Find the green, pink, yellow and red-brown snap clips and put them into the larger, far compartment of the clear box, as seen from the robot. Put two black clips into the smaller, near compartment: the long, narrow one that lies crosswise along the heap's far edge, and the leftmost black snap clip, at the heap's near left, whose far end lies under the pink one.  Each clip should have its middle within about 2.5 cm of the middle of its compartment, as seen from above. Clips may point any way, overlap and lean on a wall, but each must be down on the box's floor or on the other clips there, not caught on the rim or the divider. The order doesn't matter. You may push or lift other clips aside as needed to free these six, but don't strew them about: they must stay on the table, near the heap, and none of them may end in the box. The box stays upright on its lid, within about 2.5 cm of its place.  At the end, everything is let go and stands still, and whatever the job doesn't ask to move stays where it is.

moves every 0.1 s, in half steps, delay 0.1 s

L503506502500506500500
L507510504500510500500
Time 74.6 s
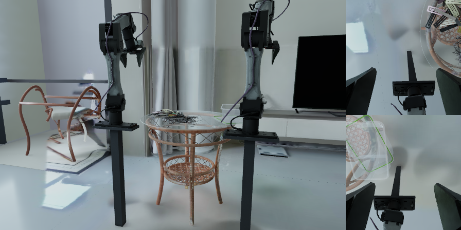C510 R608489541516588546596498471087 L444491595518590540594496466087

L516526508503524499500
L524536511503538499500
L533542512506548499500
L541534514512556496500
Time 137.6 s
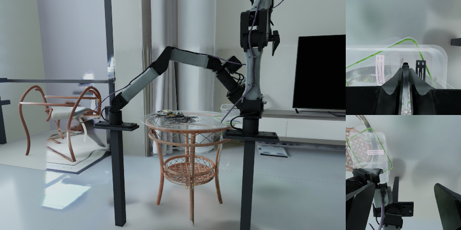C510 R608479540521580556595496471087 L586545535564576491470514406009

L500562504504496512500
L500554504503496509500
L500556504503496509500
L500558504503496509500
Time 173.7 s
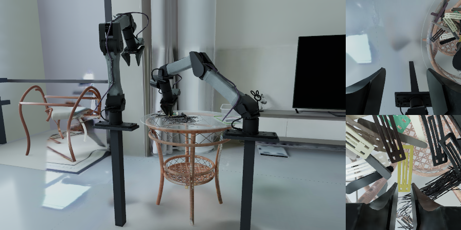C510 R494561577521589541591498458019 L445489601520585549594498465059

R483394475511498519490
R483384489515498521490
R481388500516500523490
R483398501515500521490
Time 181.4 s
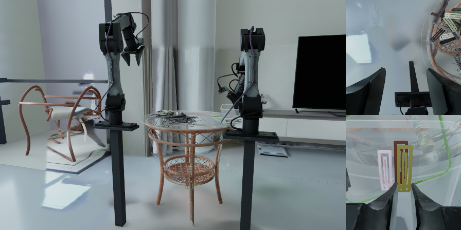C510 R585556559461591511525499597018 L445489601520585549594498465059

R498504496
hold
hold
hold
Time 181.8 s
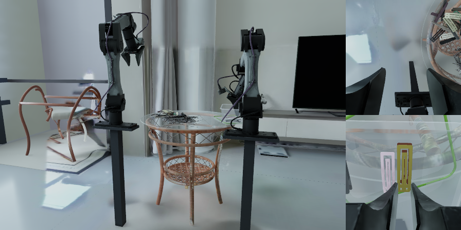C510 R585556559460591510524500597018 L445489601520585549594498465059

hold
R500498500500500500514
R500500500500500500507
hold
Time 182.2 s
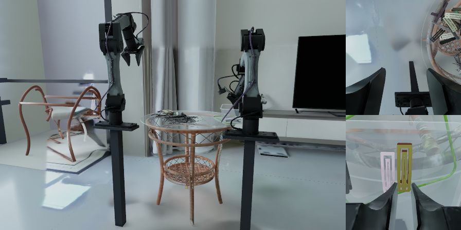C510 R585556558460591510524500597028 L445489601520585549594498465059

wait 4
R500486500
R500472500
R500436500
R500402500
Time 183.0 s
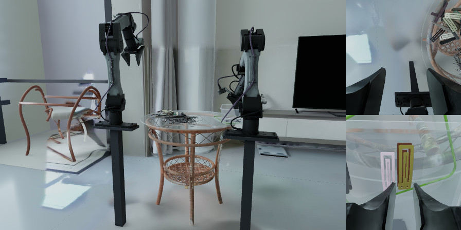C510 R585556558460591510524500597025 L445489601520585549594498465059

R491378503500502500500
R478372498500506500500
R449396498497512501475
R426422500495520504475
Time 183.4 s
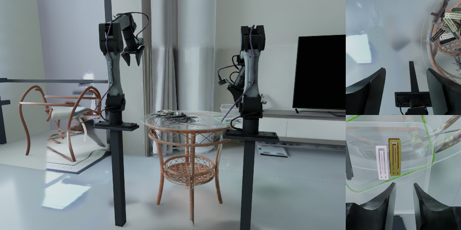C510 R584541563460591514526496597012 L445489601520585549594498465059

R419444504493522503488
R420454513496528502500
R423456527499532502500
R421460537503534499500
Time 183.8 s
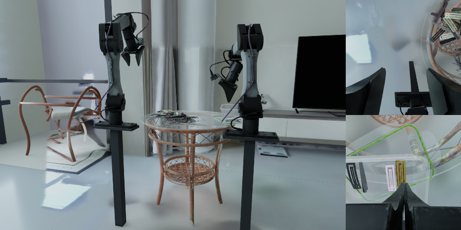C510 R571537564459590512533502594000 L445489601520585549594498465059

R444464538506530499500
R450474548506532494500
R450480558504534493500
R439484572505536492500
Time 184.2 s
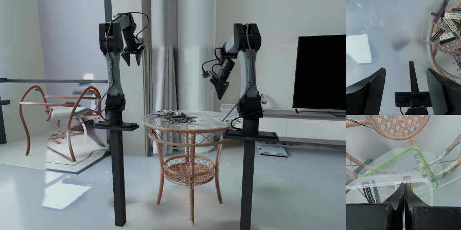C510 R561534568460590516543503590000 L445489601520585549594498465059

R452488559505528492500
R455490559505530492500
R453490565505532492500
R440492578508534491500
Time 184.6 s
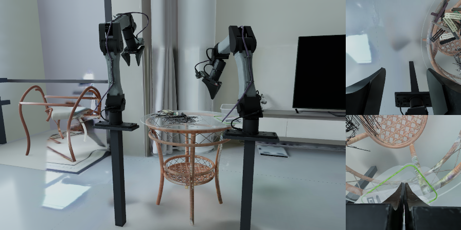C510 R552535575463591519553504585000 L445489601520585549594498465059

R451492561507528493500
R450496556507530493500
R446494558509532494500
R432496568512534493500
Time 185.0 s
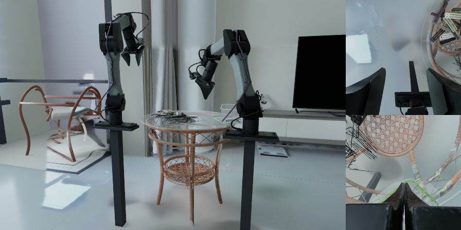C510 R543536582467592522561503579000 L445489601520585549594498465059

R445496552510528495500
R442498548509528497500
R439498551511532498500
R423498560514534497500
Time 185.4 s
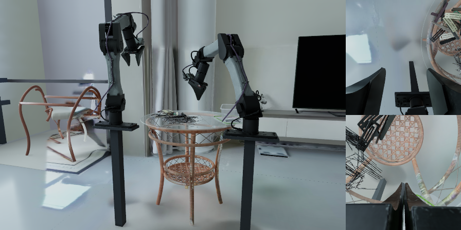C510 R533537587470592525569503572000 L445489601520585549594498465059

R440500545511528498500
R435502539513528499500
R433502540514532500500
R418502549516534501500
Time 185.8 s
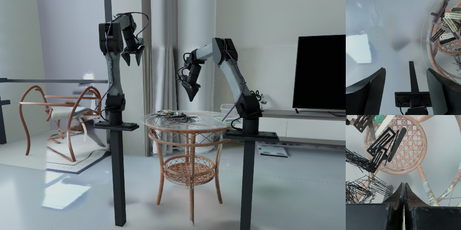C510 R523540590472592528576503565000 L445489601520585549594498465059

R434500543516528501500
R431504536515528503500
R434506531515530503500
R429504540517530504500
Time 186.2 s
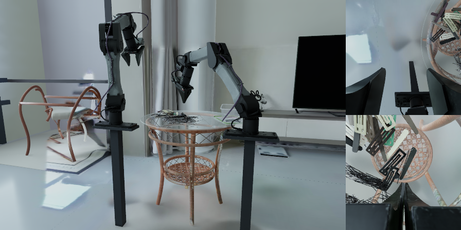C510 R512543593474591532582503558000 L445489601520585549594498465059

R438502534517526504500
R450508530515522503500
R464510527513520501500
R469512530513518501500
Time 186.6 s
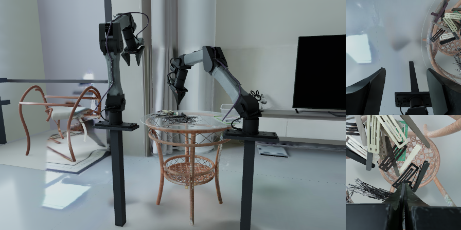C510 R505546594475591534585503552000 L445489601520585549594498465059

R470512531513516501500
R470508528514514500500
R472500529514512500500
R477498528514510500500
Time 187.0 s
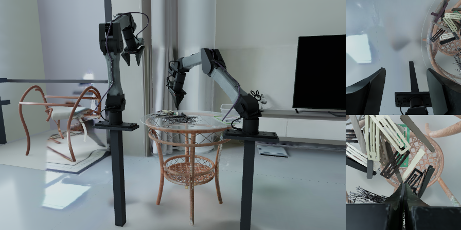C510 R503550594477591534587504548000 L445489601520585549594498465059

R481500526514508500500
R488504523513508499500
R488508523513508499500
R490510520511508498500
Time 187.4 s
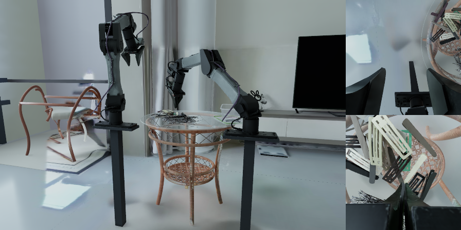C510 R502550595476590536588504548000 L445489601520585549594498465059

R492510516509508497500
R492506516509508497500
R492504516509508497500
R492504516509508497500
R492504516509506497500
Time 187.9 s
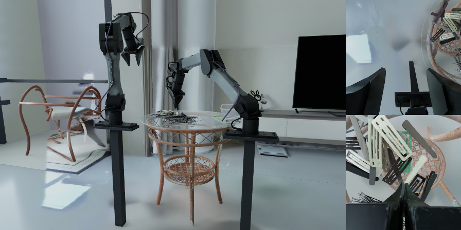C510 R502551596477590537588504547000 L445489601520585549594498465059

R491504513509506497500
R492502512507504497500
R495498508
R498496506
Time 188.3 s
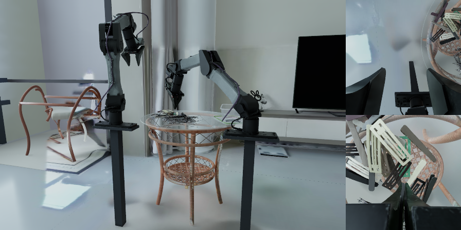C510 R501552597479590539589500545000 L445489601520585549594498465059

R498490506
R498486506
R498490503
hold
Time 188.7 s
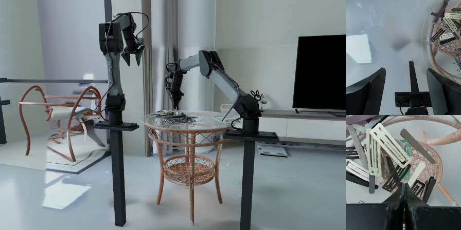C510 R500551598479589541589500545000 L445489601520585549594498465059

hold
R502500497
R502500497
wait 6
R502510494
R503520492495498497500
R504530491493498496500
R504536491493498496500
R502538489493498496500
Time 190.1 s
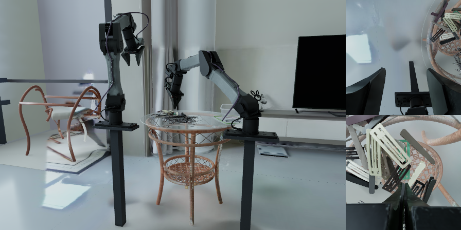C510 R500552598480589540589500545000 L445489601520585549594498465059

R503538488493498496500
R505540489492498495500
R504536491493498496500
R501536491493498496500
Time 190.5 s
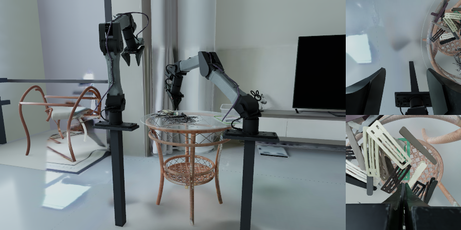C510 R501555597481590539589500545000 L445489601520585549594498465059

R501530491495498497500
R501528491495498497500
R501528491495498497500
R501528491495498497500
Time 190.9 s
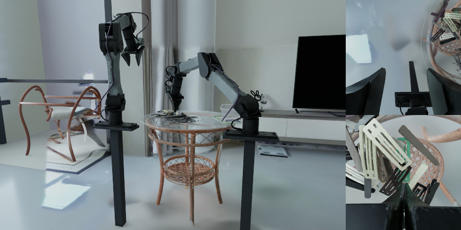C510 R501557597481591538589500545000 L445489601520585549594498465059

R501526491495498497500
R503522492
R503520492
R500518493
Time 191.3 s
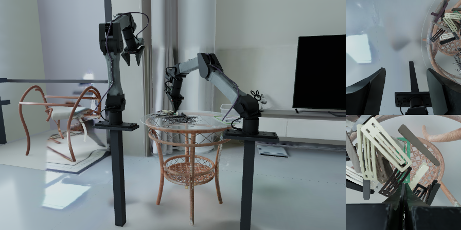C510 R501558596482591537589500545000 L445489601520585549594498465059

R500516493
R500510496
R499504497
R496498502
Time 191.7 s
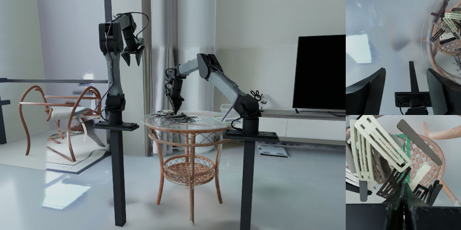C510 R502560595483592535589499545000 L445489601520585549594498465059

R496496502
R496496502
R496496502
R496496502
R498496503
R498496503
R498496503
R498496503
R498496503502500501534
R498496503502500501534
R498496503502500501525
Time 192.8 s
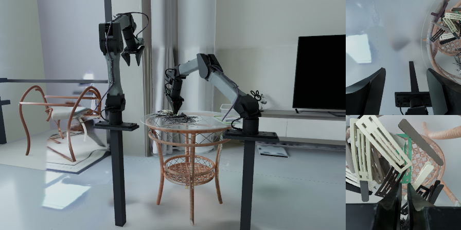C510 R501560595483592535589499546032 L445489601520585549594498465059

hold
hold
hold
hold
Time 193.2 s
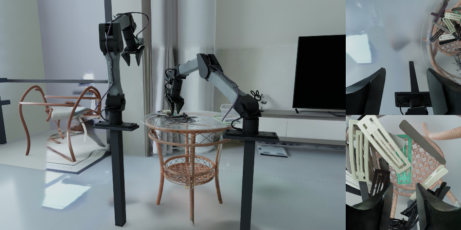C510 R501560596483592536589499546033 L445489601520585549594498465059

R498498503
R497498505
R496498509
R496502509
R498506506
R502510501493502496500
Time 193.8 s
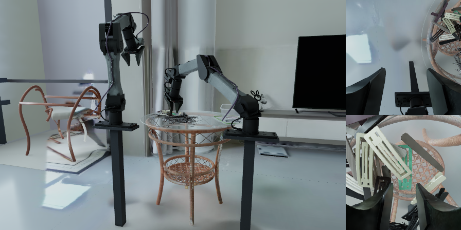C510 R499559599480590539589500546033 L445489601520585549594498465059

R509514494492502495495
R512516489490500493495
R516518482487500494500
R516518482489500495500
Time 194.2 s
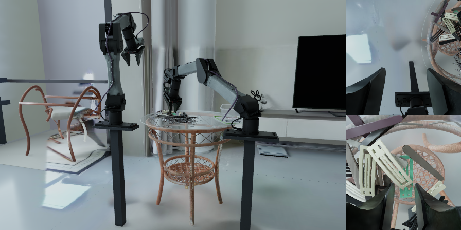C510 R498559601480589540589500546029 L445489601520585549594498465059

R516516482490502493500
R516514482490502493500
R516514482490502493500
R516512482490502493500
R516512482490502493500
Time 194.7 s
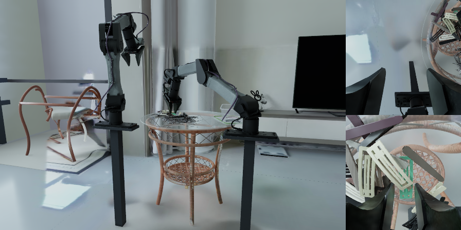C510 R498560601480590539589500546029 L445489601520585549594498465059

R514510485492502495500
R511506490495502497500
R507504493
R505504496
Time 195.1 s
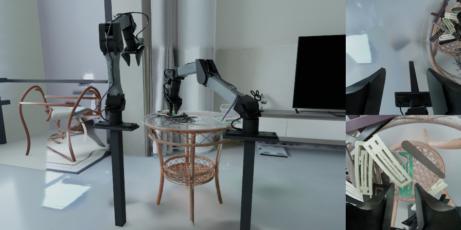C510 R499561600481591537589499546029 L445489601520585549594498465059

R505504496
R505504496
R503504495
R502504494
R502504494
R503504495
R503504495
R503504495
R503504495
R503504495497500501479
R503504495497500501479
R502504497498500499487
R499504497498500499491
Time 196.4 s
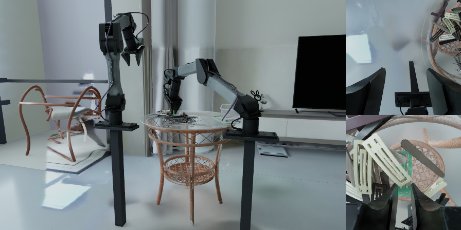C510 R499561600482591537589499545018 L445489601520585549594498465059

R499504497498500499491
R501504498498500499491
R502500497
R503496495
R505488492500500500490
R509480487502500501490
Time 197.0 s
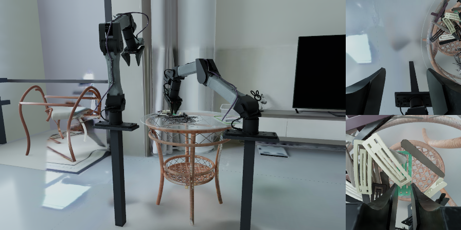C510 R499561599482591537589499545018 L445489601520585549594498465059

R511476483
R508472488505498503490
R503468495510498507490
R503464495512498508490
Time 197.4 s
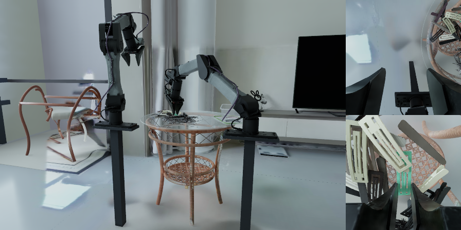C510 R502561594484592534589499545018 L445489601520585549594498465059

R503456495513498509490
R500446500517498511490
R498420503522498514490
R496396509529498518490
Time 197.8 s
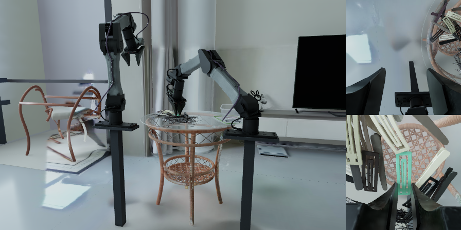C510 R507561588486594532589498545018 L445489601520585549594498465059

R489386521532498521490
R477376535537498524490
R468384549539498525490
R468404549534498522490
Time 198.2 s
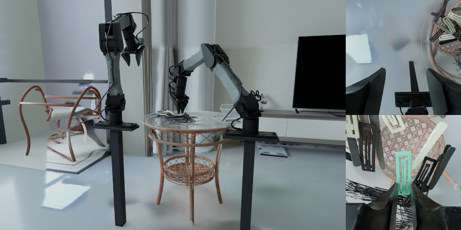C510 R509555585485593533589499545018 L445489601520585549594498465059

R471420545530498520490
R472426544529498518490
R472426544529498518490
R472424544529498518490
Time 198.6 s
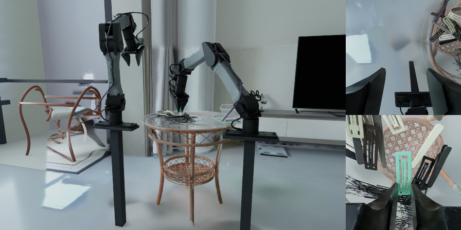C510 R508554585484592535589499545018 L445489601520585549594498465059

R473428542527498517490
R477442535522498514490
R484466525515498510490
R489486517507498504490
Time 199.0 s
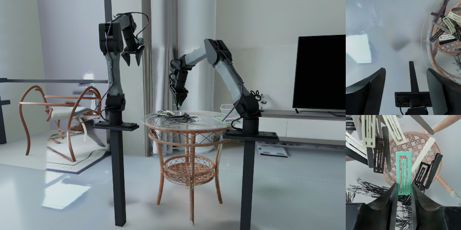C510 R506545589478587544589500545018 L445489601520585549594498465059

R493496510
R497498505
R500504504
R503510499
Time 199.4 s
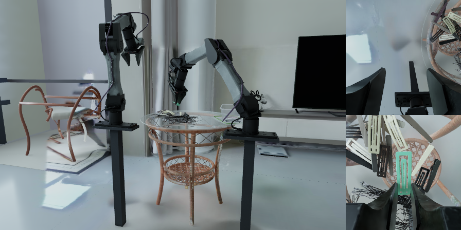C510 R505544591476586546589501546018 L445489601520585549594498465059

R503510499
R503510499
R503510499
R504512498
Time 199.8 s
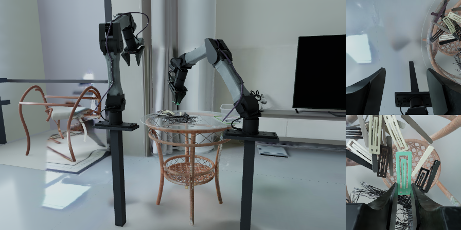C510 R504543591475585546589501546018 L445489601520585549594498465059

R504514498
R503514495
R516508494497498498490
R527502491497494498490
R551488483496488495490
R572476473497482493490
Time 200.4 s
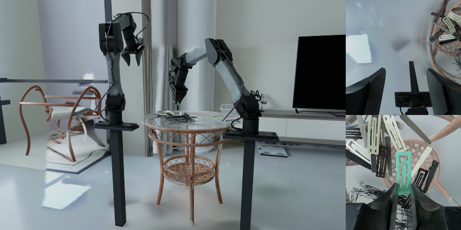C510 R507545591475586544588500548018 L445489601520585549594498465059

R569460471499482494490
R569444464501478498490
R570442455503474499490
R576456442499472497490
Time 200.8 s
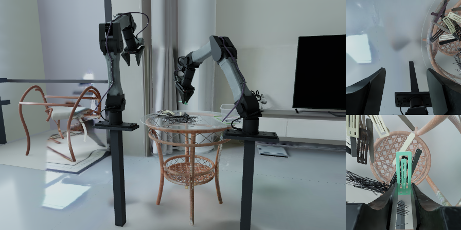C510 R518541589474587542584499555018 L445489601520585549594498465059

R581466438497470498490
R579470437497468498490
R580474432495466497490
R557478442497472498490
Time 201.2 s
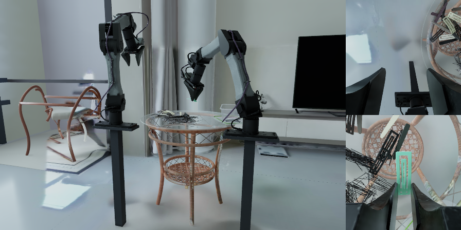C510 R531537583470588538576498565018 L445489601520585549594498465059

R555480440497472498490
R558482435494470498490
R572482425492468497490
R557482437494476498490
